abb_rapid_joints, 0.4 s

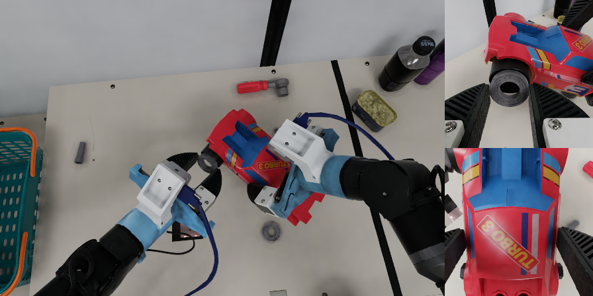R joints 9 77 -61 28 52 -50, 318 -147 170, 38 43 -82, 73 -68 -2, 95. L joints -46 83 -48 0 -4 1, 327 -22 178, 65 -61 -46, -69 -72 -2, 39. Camera 169 -44 723, 33 -3 -94, -11 -99 -1
T_ROB_R: MoveAbsJ [8.7,77.1,-60.8,27.8,52.4,-50.5], vmax, fine, tool0;
T_ROB_R: g_MoveTo 94.7;
T_ROB_L: MoveAbsJ [-45.6,83.0,-47.6,0.4,-4.2,0.7], vmax, fine, tool0;
T_ROB_L: g_MoveTo 38.7;

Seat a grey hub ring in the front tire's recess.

T_ROB_R: g_MoveTo 53.9;
T_ROB_L: MoveAbsJ [-45.7,83.5,-48.1,-1.7,-3.5,2.9], vmax, fine, tool0;
T_ROB_L: g_MoveTo 25.9;
